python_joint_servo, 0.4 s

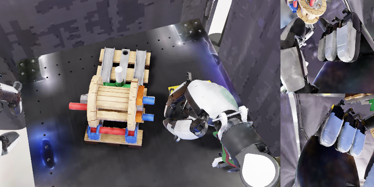R joints -40 -68 43 -107 -68 98, 435 -61 71, 35 84 -42, -92 38 0, 0, tips 34 82 66, 33 57 71, 25 75 6, 39 75 -6, 52 74 -22. L joints 36 -36 62 31 -33 17, 455 212 182, 1 -64 -76, 91 -32 28, 27, tips 23 -95 69, 22 -41 71, 23 -72 9, 39 -70 -3, 56 -67 -12. Camera 171 74 698, 47 -14 -87, -29 -96 0
right.servo_j([-0.703, -1.195, 0.754, -1.868, -1.187, 1.708])
right.gripper.move(0.000)
right.move_thumb(0.034, 0.082, 0.066)
right.move_index(0.033, 0.057, 0.071)
right.move_middle(0.025, 0.075, 0.006)
right.move_ring(0.039, 0.075, -0.006)
right.move_little(0.052, 0.074, -0.022)
left.servo_j([0.622, -0.625, 1.081, 0.534, -0.573, 0.289])
left.gripper.move(0.027)
left.move_thumb(0.023, -0.095, 0.069)
left.move_index(0.022, -0.041, 0.071)
left.move_middle(0.023, -0.072, 0.009)
left.move_ring(0.039, -0.070, -0.003)
left.move_little(0.056, -0.067, -0.012)

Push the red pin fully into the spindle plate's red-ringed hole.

right.servo_j([-0.674, -1.245, 0.781, -1.847, -1.198, 1.675])
left.gripper.move(0.032)
left.move_thumb(0.023, -0.094, 0.069)
left.move_index(0.022, -0.042, 0.071)
